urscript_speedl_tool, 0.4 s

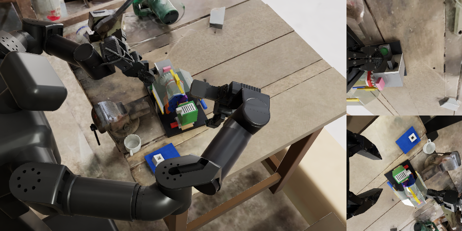R 128 1004 677, -23 89 40, 22 -35 91, 79. L -80 1125 902, 49 86 14, 83 -51 20, 0. Camera 1211, 0 84 55, 100 0 0

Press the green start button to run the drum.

speedl(in_tool([0.000, 0.000, 0.000, 0.00, 0.00, 0.00]), a=5) # right
rq_move(57) # right
speedl(in_tool([-0.001, -0.019, 0.031, 0.02, -0.02, -0.01]), a=5) # left
rq_move(255) # left
